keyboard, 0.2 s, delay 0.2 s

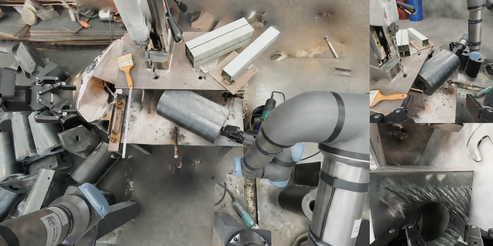R 123 832 228, -85 38 37, 34 92 -17, 56. L -371 527 253, 84 50 19, 22 0 -98, 82. Camera 893, -5 95 31, 100 5 0

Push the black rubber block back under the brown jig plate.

R> a1 w2 L> x1
